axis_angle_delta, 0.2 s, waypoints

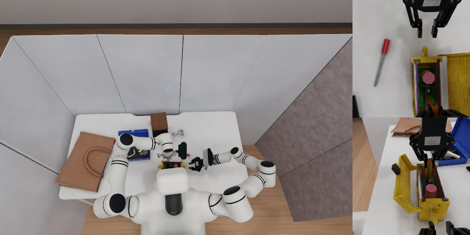R 275 -116 81, 4 72 -69, 100 -6 0, 24. L 281 29 107, 0 1 -100, -100 5 0, 12. Camera -106 12 1395, 49 -3 -87, -3 -100 2

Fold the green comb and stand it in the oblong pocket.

right position: 0.1 0.0 0.0; rotation: -0.25 -0.84 0.48 0.1; gripper: 2.4
left position: 0.1 0.1 -0.8; rotation: -0.59 0.37 0.72 0.8; gripper: 0.0
